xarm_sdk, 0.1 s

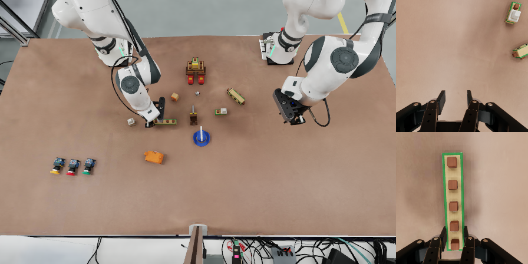R 441 -243 19, 1 -1 -100, 100 -1 1, 31. L 502 390 205, 0 -1 -100, -96 -28 0, 41. Camera 826 28 928, -33 -2 -94, 0 100 -2
right.set_servo_cartesian([441.1, -242.7, 18.6, 179.6, 0.7, 89.7])
right.set_gripper_position(300)
left.set_servo_cartesian([501.9, 390.3, 204.7, -179.9, -0.4, -73.6])
left.set_gripper_position(396)

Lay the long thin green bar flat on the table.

right.set_servo_cartesian([434.1, -243.9, 13.5, 179.1, -0.1, 90.9])
right.set_gripper_position(0)
left.set_servo_cartesian([502.1, 388.0, 203.8, -180.2, -0.1, -74.0])
left.set_gripper_position(391)
